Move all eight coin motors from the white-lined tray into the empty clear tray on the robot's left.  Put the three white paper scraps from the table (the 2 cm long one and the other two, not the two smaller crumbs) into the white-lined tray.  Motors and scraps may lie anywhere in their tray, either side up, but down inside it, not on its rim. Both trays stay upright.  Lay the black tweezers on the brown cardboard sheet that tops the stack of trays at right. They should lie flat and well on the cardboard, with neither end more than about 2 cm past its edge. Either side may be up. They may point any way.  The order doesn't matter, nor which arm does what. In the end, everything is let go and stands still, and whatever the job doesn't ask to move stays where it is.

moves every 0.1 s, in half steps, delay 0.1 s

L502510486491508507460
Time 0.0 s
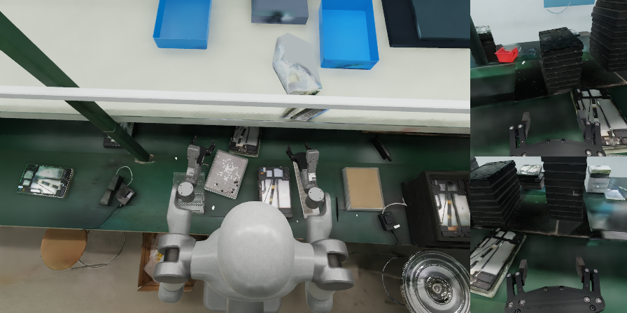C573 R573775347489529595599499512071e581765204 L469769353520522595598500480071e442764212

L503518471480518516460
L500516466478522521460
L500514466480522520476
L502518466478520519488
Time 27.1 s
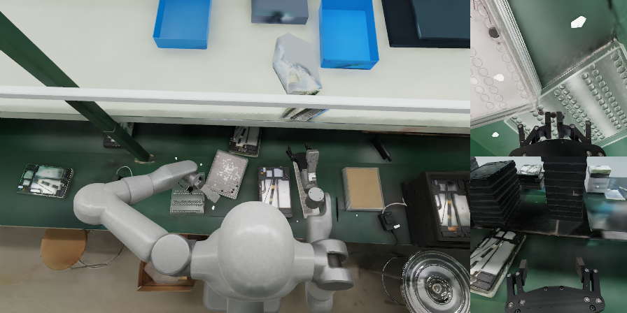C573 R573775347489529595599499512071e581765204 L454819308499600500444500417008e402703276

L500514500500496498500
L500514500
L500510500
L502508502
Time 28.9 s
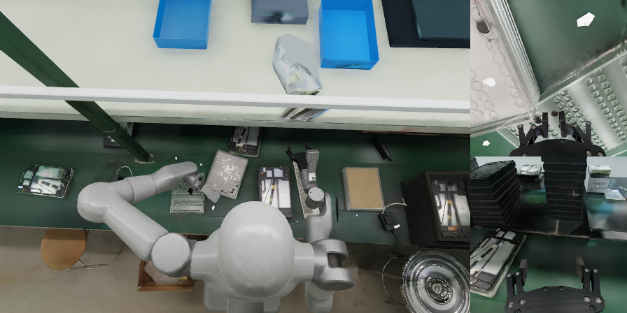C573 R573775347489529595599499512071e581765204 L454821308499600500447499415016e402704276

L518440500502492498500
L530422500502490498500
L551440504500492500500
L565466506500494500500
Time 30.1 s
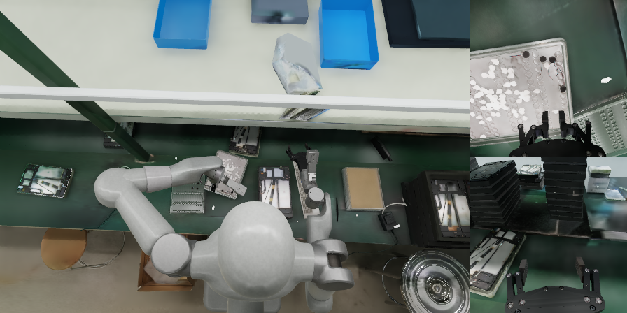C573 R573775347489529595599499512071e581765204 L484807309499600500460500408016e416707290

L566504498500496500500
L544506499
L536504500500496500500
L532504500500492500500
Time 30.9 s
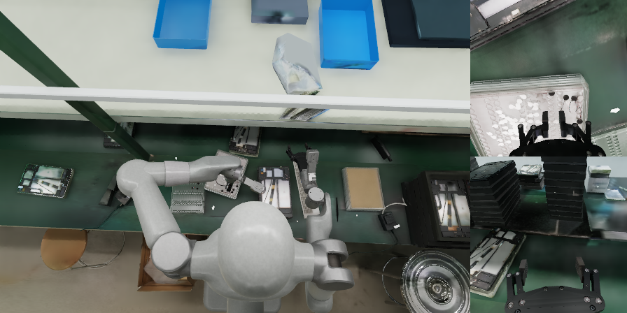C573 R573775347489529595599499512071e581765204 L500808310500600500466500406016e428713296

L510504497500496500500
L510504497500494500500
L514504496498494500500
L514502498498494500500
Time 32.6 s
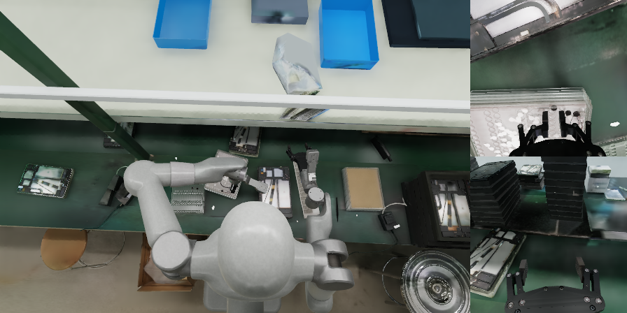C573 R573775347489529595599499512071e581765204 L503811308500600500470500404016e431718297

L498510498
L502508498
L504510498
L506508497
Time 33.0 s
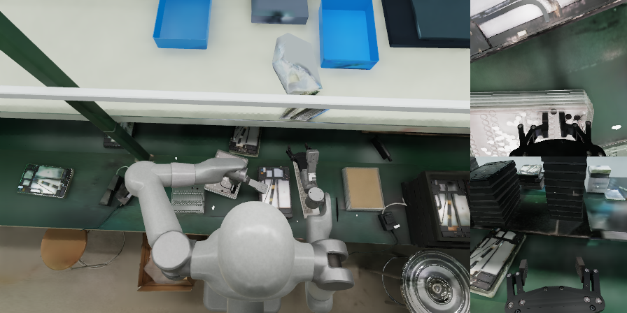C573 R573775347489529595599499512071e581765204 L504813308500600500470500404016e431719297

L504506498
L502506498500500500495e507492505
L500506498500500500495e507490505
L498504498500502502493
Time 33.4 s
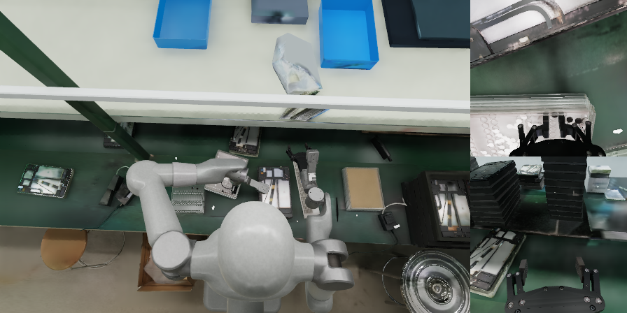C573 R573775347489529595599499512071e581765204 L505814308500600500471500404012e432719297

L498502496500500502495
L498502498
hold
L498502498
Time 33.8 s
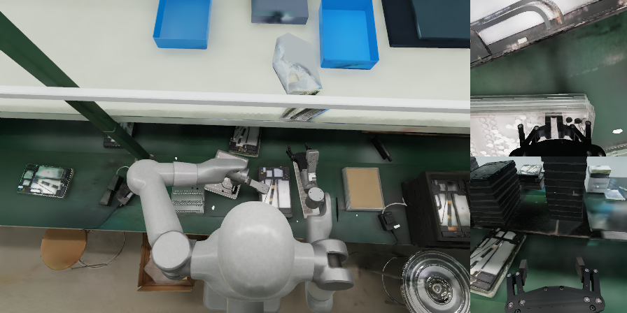C573 R573775347489529595599499512071e581765204 L505814308500600500471500404008e432717298

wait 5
L496490498500500500495
L494478501500500500495
L476460501500510500495
L460448499500518500504
L441466499502518500500
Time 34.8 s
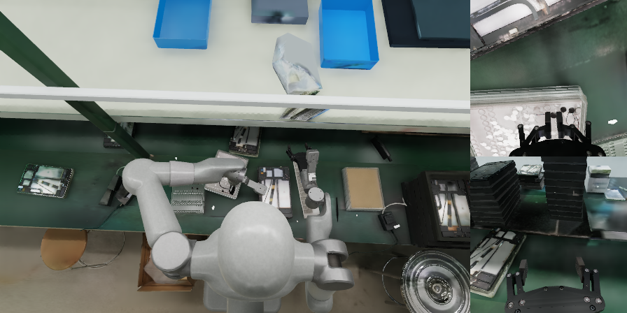C573 R573775347489529595599499512071e581765204 L498808307500600500463500407008e427712296

L435486496502516500500
L428496488500516500500
L453496493500510500500
L451496494500510500500
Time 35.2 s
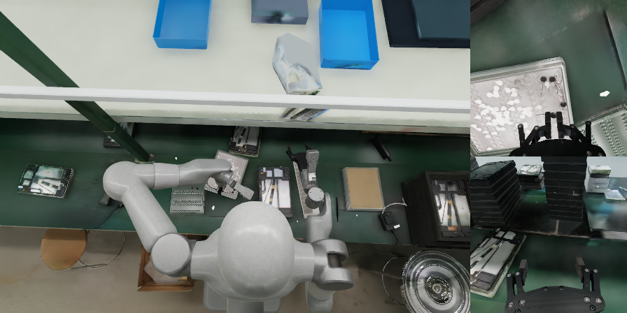C573 R573775347489529595599499512071e581765204 L487807305499600500455500410008e418705291

L441496493500516498500
L426498491500514500500
L451496494500508500500
L455504493500510500500
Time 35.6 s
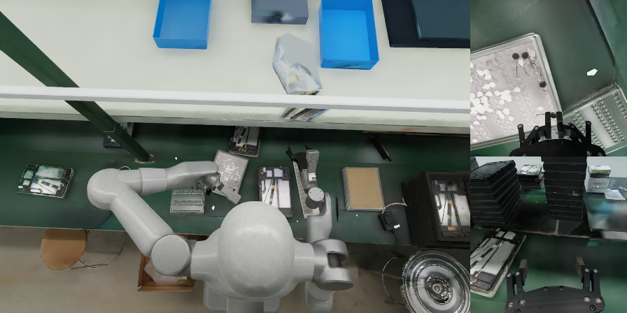C573 R573775347489529595599499512071e581765204 L474807303500600500446500416008e409701284

L443512495502516500500
L432516490500514500500
L457508493500508500500
L463518496500510500500
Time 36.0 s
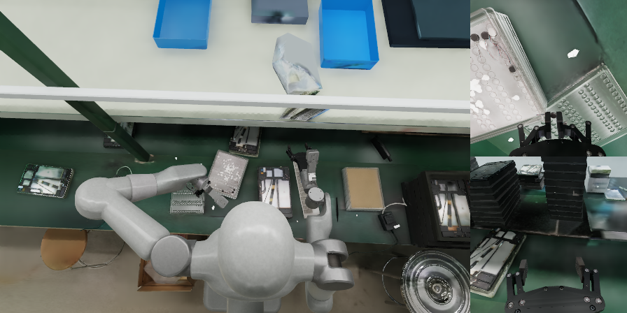C573 R573775347489529595599499512071e581765204 L463810302499600500439499420008e404700278

L465528496500516500500
L461532497500512500500e483518474
L471524497500508500500e483520474
L481522496500508500500
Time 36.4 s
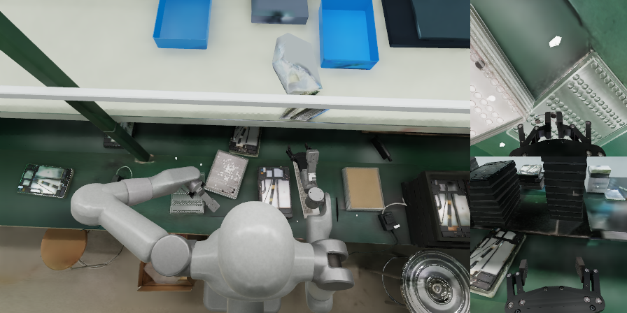C573 R573775347489529595599499512071e581765204 L456817301499600500431500428008e401701275

L490520499500510500500
L492518501500510500500
L496516502500508500500
L496514500500508500500
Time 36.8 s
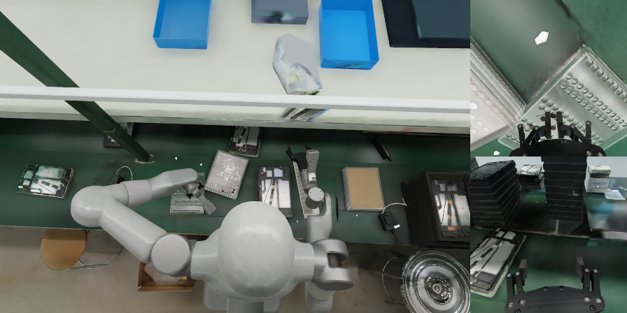C573 R573775347489529595599499512071e581765204 L455820301499600500427500432008e400703274

L496510500500506500500e495514491
L498510502500506500500e495516491
L500512502
L500508504500502498514
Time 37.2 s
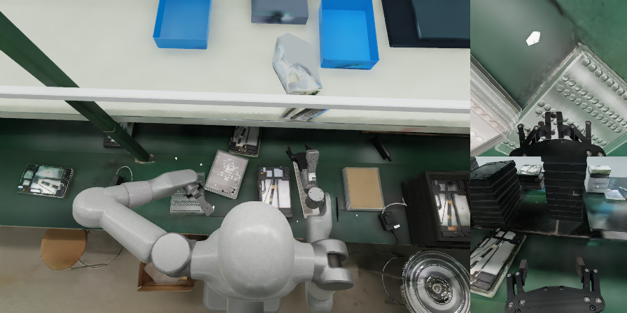C573 R573775347489529595599499512071e581765204 L454823300499600500424499435010e400705273

L502502504500502498508
L503498506
L503498506
L503498506
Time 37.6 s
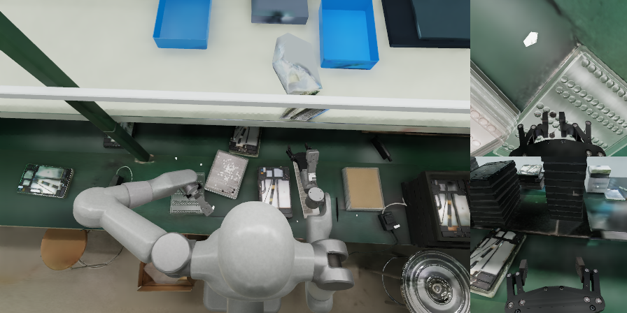C573 R573775347489529595599499512071e581765204 L454823300500600500424499435016e400706273

L502498504
hold
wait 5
L502484500500502500500
L504468502500506500500
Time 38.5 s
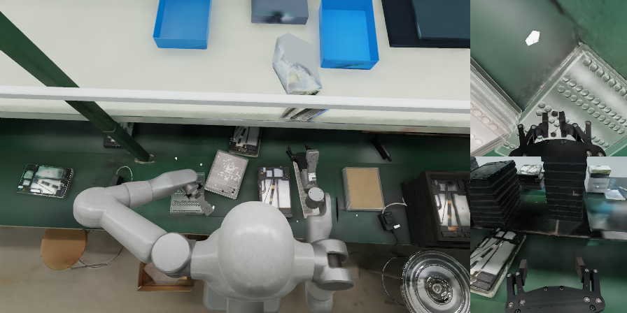C573 R573775347489529595599499512071e581765204 L454822300500600500423500436016e400705273

L525448503502516500500
L543436505502522500500
L559446507502522500500
L565462508502518500500
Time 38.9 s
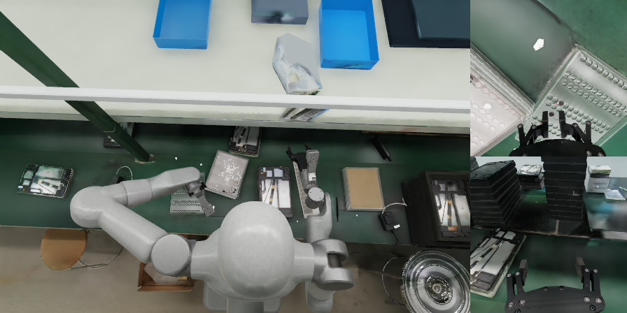C573 R573775347489529595599499512071e581765204 L461811301500600500416500446016e402702276

L565468506500516500500
L567480506500516500500
L571490508500518500500
L571496506500518500500
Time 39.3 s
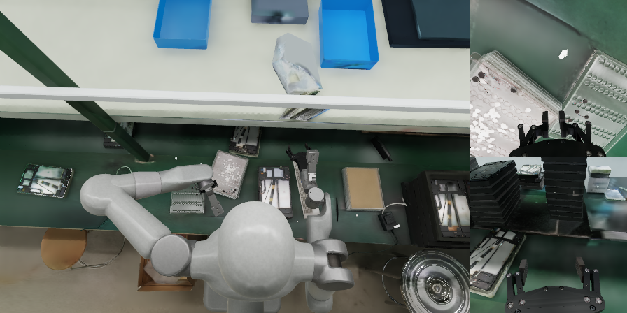C573 R573775347489529595599499512071e581765204 L477807303500600500409500458016e411702286

L571502506500516500500
L567506504500516500500
L557506503500514500500
L536504502500508500500
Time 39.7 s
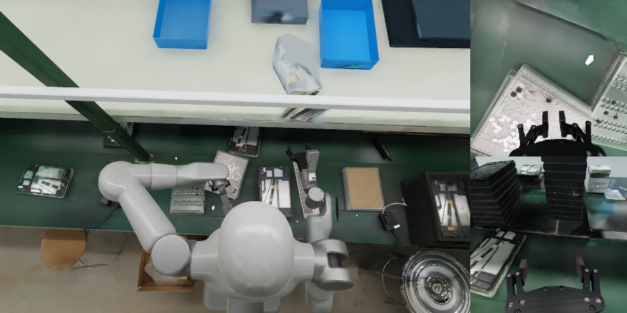C573 R573775347489529595599499512071e581765204 L489807304500600501405500467016e420703293

L530504502500510500500
L528504501500512502500
L526504501500510502500e535490520
L520504502500508500500e528486517
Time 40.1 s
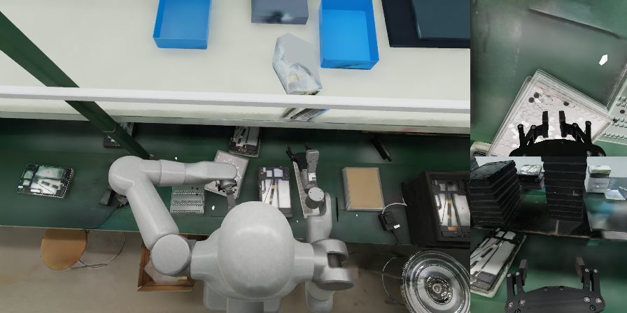C573 R573775347489529595599499512071e581765204 L496808304500600500403500474016e426704297

L513502505500508500500
L508502503
L508502503500506502500
L512502501500512500500
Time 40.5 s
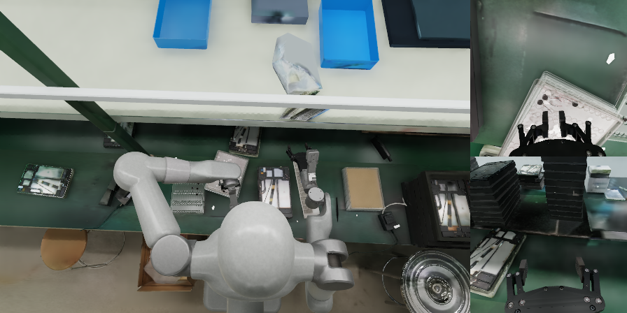C573 R573775347489529595599499512071e581765204 L498808305500600500402500479016e430702299

L512502501500514500500
L510502503500510500500e519486510
L504502504e515488506
L496502504
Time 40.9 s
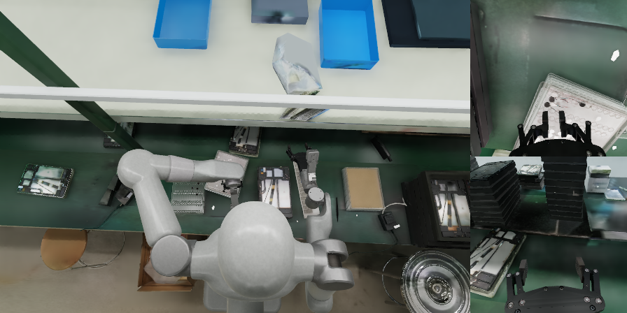C573 R573775347489529595599499512071e581765204 L501808305501600500401501486016e433701300

L496502500
L496502500
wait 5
L506510501
L510516503
L514518500
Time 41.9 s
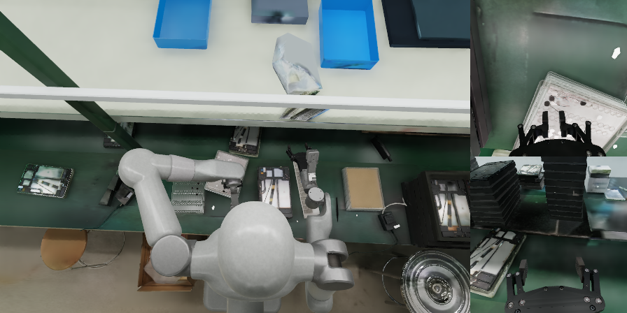C573 R573775347489529595599499512071e581765204 L501810305500600500401500486016e434702301

L510512501
L504512500
L502514498
L502510496
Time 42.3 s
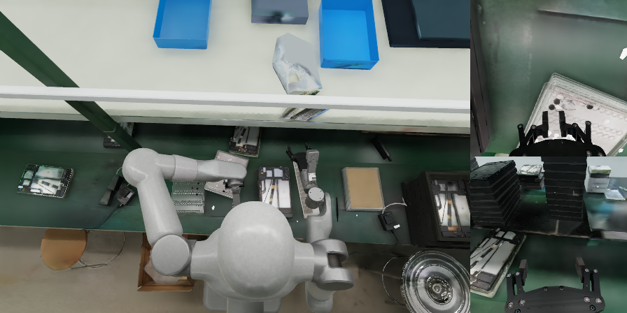C573 R573775347489529595599499512071e581765204 L502812306500600500401500486016e436703301

L502508496
L502508498
L504508496
L504506496
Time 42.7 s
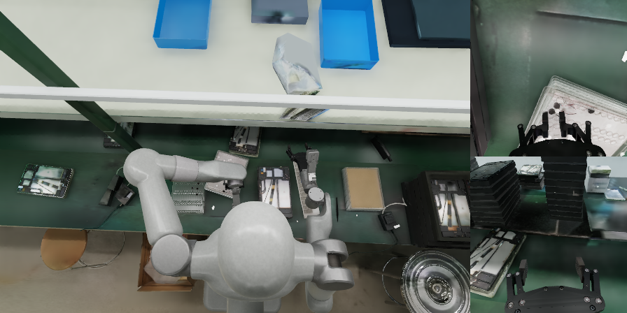C573 R573775347489529595599499512071e581765204 L502814305500600500401500486016e436704302

L502504498500500500495
L502504500500500502495
L502504498500500502493
L500502498500500500495
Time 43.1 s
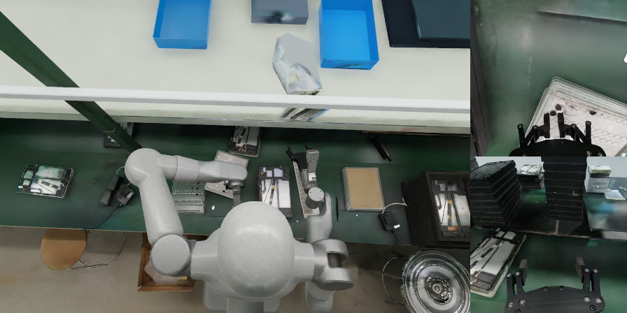C573 R573775347489529595599499512071e581765204 L503814305500600501401500486008e437705302

hold
hold
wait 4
L500490498500500500495
L500478500500500500495
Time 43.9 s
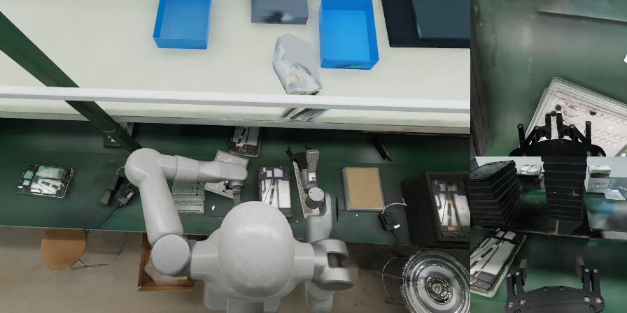C573 R573775347489529595599499512071e581765204 L502814304500600500401500487007e436704301

L480460500500494500495
L462448500502486500504
L443468497502484500500
L437488491502486498500
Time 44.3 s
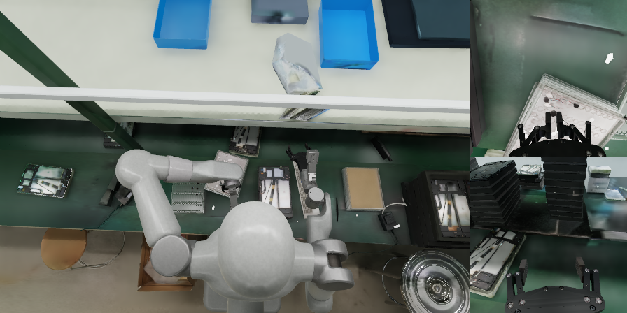C573 R573775347489529595599499512071e581765204 L496807303500600500402500480007e429700298

L430500486500486500500
L453498492500492500500
L453502493502492500500
L441506491502488500500
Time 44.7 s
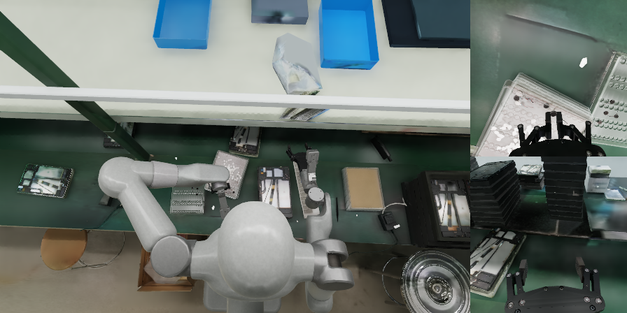C573 R573775347489529595599499512071e581765204 L482807300500600500404500472007e417698291

L428510486500486500500
L453506492500490500500
L455510491500490500500
L444518490502490500500e452518449
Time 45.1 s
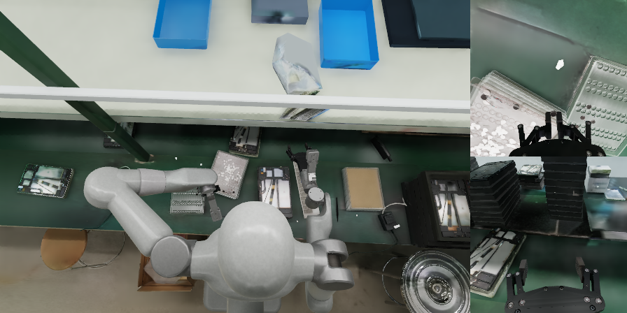C573 R573775347489529595599499512071e581765204 L471810298500600501406500465007e408699283

L432522486500488500500e446522438
L456516487498490500500
L459516493500488500500
L455520493500488500500
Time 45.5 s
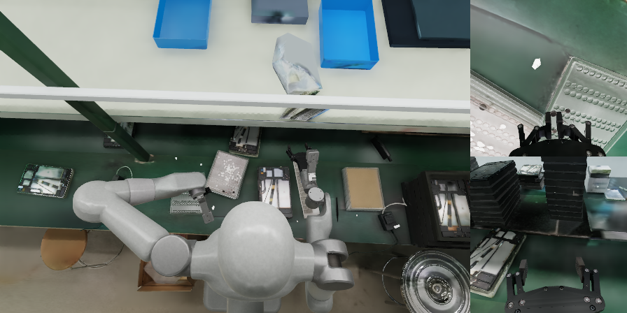C573 R573775347489529595599499512071e581765204 L462813296500600501409500459007e401701275

L452522490500488500500e473516455
L463518494500490500500e477518460
L475520497500490500500
L484520502500490500500
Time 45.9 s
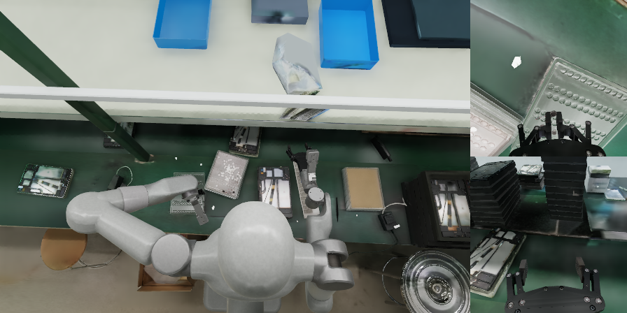C573 R573775347489529595599499512071e581765204 L454818294500600500412500452007e398703269

L488518503500490500500
L488516503500492502500
L490514503500494502500
L494512501500494500500e497512492
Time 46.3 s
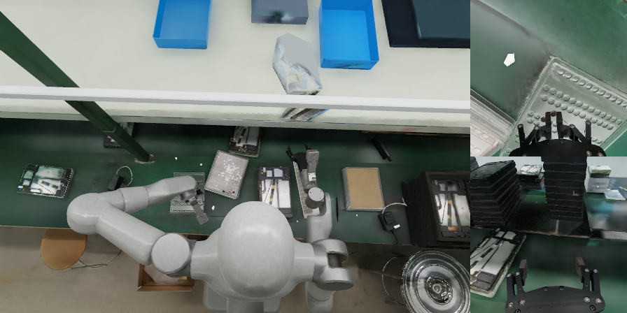C573 R573775347489529595599499512071e581765204 L453821294500600500414500449007e397705269

L494512503e497514492
L494514503502494500500
L496508504502496500514
L496504504500498500509
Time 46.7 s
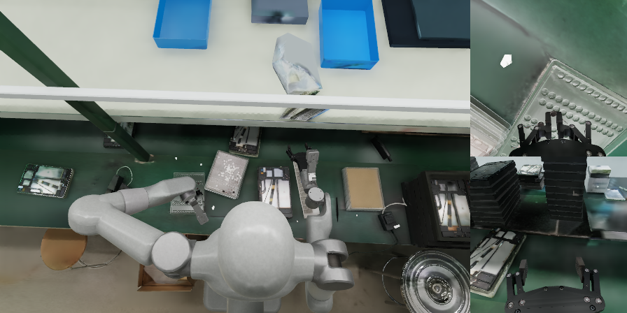C573 R573775347489529595599499512071e581765204 L452823293500600500416500446010e397706268

L499500506500500502505
L501500506
L501500506
L499500506
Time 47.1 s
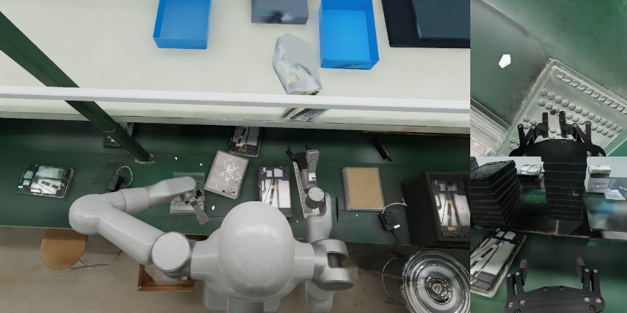C573 R573775347489529595599499512071e581765204 L452823293499600500416499446016e398707268

L498498504
hold
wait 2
L502484502500504500500
L506466501500508500500
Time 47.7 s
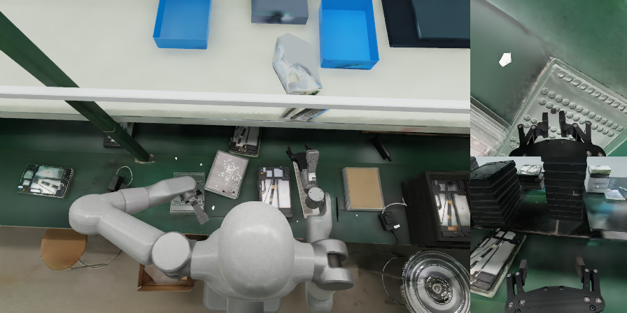C573 R573775347489529595599499512071e581765204 L452822294499600500415499447016e398706269

L535452506502520498500
L557446509502530498500
L570456512500530498500
L572470512500526500500
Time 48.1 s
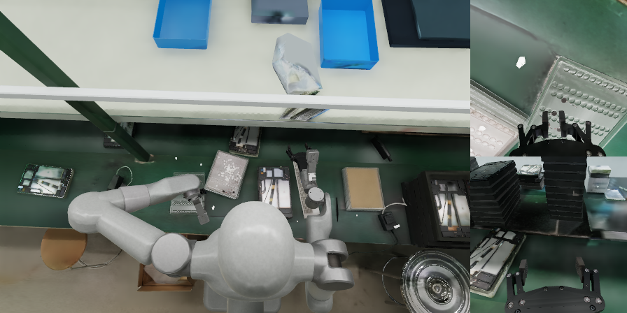C573 R573775347489529595599499512071e581765204 L463812296499600500407499464016e400704273

L572476512500524500500
L547484505500514498500
L545488507500514498500
L559486507500520500500
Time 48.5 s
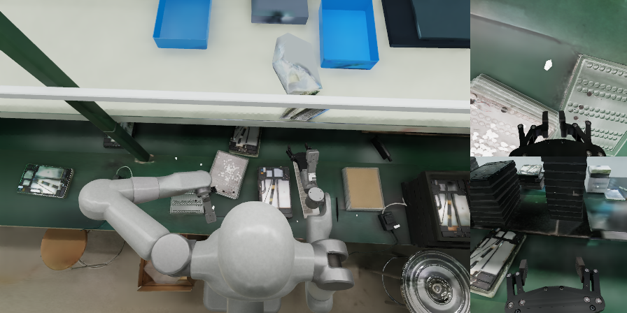C573 R573775347489529595599499512071e581765204 L474809297500600500403500475016e407704282

L572482514502524500500
L543490507500516500500
L545496507500516500500
L556500510500518500500
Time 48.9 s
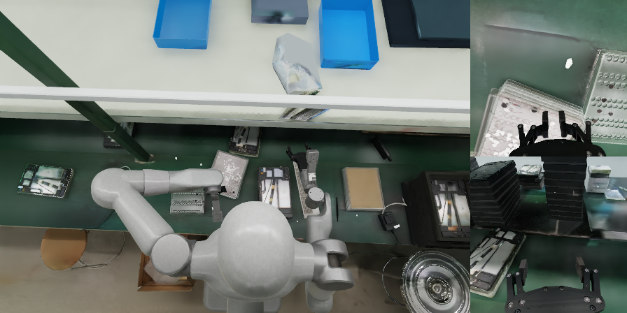C573 R573775347489529595599499512071e581765204 L483807299500600501401500487016e415704289

L561500509500520500500e562492545
L541502503498514500500e546486533
L531502506500514500500
L529504505500516500500
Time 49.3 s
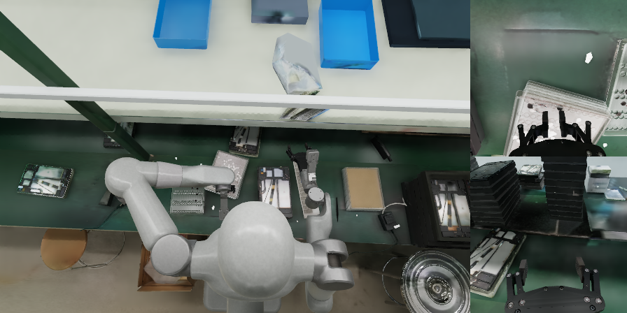C573 R573775347489529595599499512071e581765204 L493807301500600500400500498016e424704296

L529504503500516500500
L523502503500512500500
L518502502500510500500e528486515
L514502500500506500500e526484513
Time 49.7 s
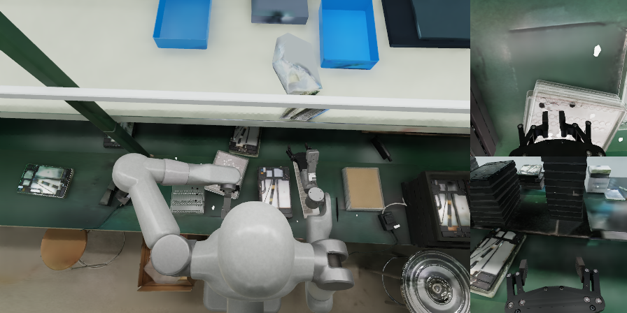C573 R573775347489529595599499512071e581765204 L498808301501600501400501508016e430703299

L508502503500512502500
L510504503500516502500
L512504503500518500500
L510504501500516500500
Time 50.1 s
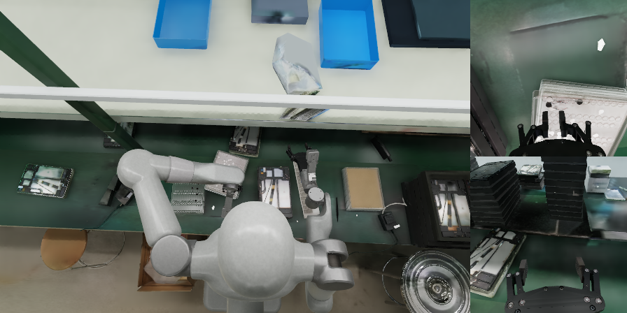C573 R573775347489529595599499512071e581765204 L501808302500600501402500519016e433701301

L504502502500508500500
hold
hold
hold
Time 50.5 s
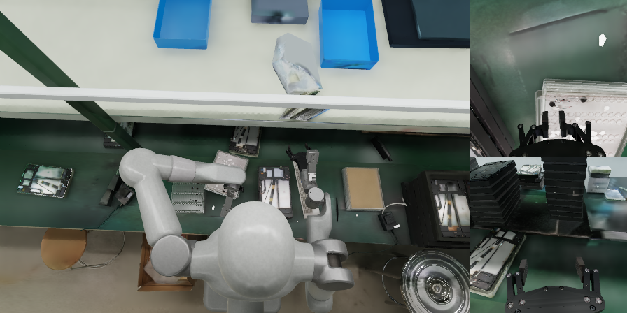C573 R573775347489529595599499512071e581765204 L501808302501600501402500521016e434702301

L498512500
L498518500
L500520496
L500518496
L500518496
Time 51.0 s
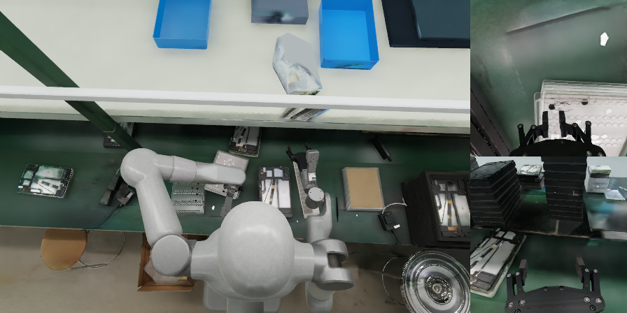C573 R573775347489529595599499512071e581765204 L501812303501600501402500521016e435703301

L500514496
L502512496
L502510496
L502508496498500502495
